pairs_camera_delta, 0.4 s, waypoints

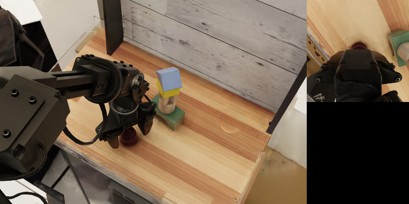R -41 51 629, -1 52 86, 88 -40 25, 44. Camera 603, 0 -51 -86

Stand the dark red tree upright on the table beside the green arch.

position x=+1 y=-27 z=-39 rotation rx=+1.0 ry=+0.4 rz=-0.3 grip=+1
